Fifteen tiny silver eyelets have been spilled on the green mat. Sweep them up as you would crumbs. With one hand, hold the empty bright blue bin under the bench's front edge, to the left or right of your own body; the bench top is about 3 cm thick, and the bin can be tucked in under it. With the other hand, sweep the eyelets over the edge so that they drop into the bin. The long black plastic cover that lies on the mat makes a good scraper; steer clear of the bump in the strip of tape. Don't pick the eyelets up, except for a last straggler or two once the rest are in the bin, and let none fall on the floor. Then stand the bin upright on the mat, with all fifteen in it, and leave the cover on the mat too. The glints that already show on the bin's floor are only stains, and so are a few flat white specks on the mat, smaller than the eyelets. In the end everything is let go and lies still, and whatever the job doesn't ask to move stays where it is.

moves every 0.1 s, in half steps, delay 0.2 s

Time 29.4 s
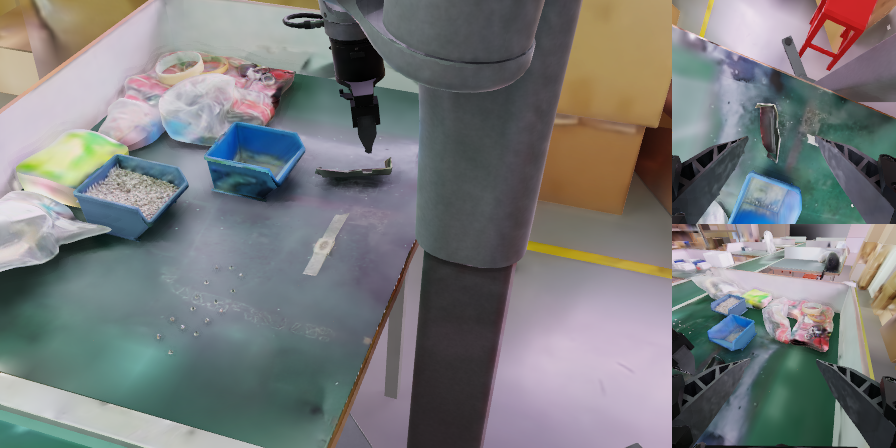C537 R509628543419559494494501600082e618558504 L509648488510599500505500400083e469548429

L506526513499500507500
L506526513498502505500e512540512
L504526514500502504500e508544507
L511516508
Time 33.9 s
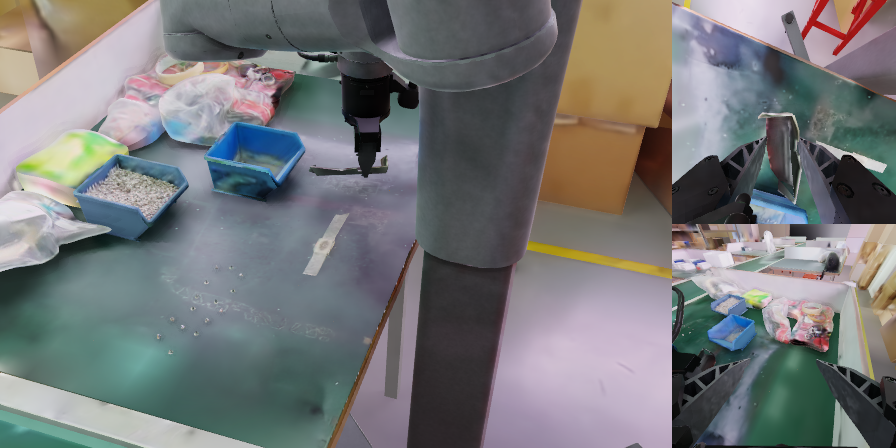C537 R509628543419559494494501600082e618558504 L508661487499600500504500400036e470571426

L488494475
L488494475
L488494475
L488494475
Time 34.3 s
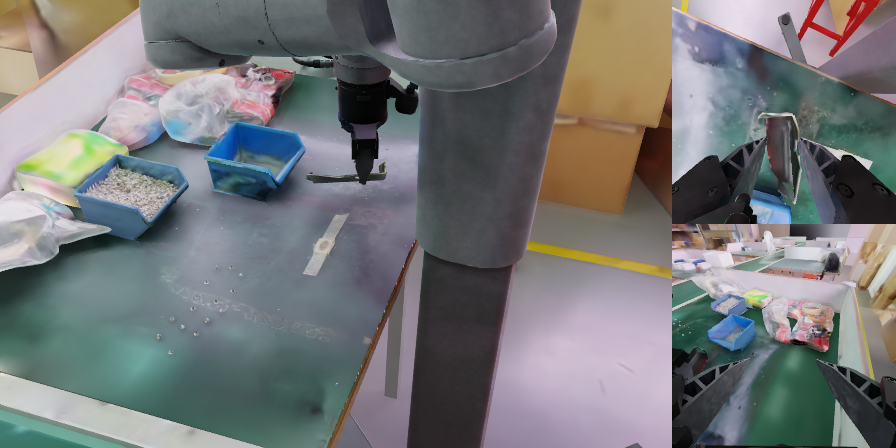C537 R509628543419559494494501600082e618558504 L507660482500600500504500400036e466571421

L487494477
L490496483
L490496485
L492498484
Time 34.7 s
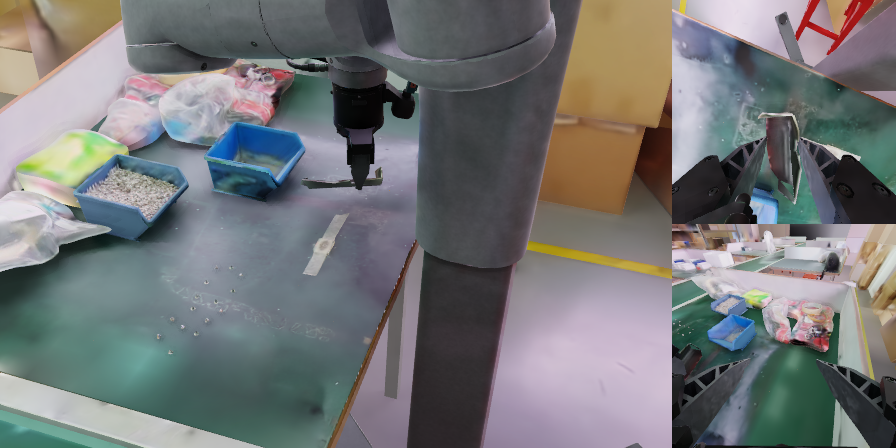C537 R509628543419559494494501600082e618558504 L505659477500600500504500400036e463570417

L490498485
L490498485
L491496486
L492498488
